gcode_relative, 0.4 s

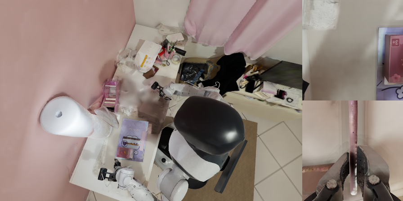R 391 -272 27, 33 0 -94, 1 -100 0, 8. L 309 457 150, 47 27 -84, 47 -88 -2, 119. Camera 202 148 1249, 17 -24 -96, -80 -60 0

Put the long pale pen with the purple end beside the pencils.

T1 G91 G1 X0.4 Y-0.4 Z21.6 A0.1 B-0.2 C0.0 S0.0
T2 G91 G1 X0.0 Y0.0 Z0.0 A0.0 B0.0 C0.0 S119.2
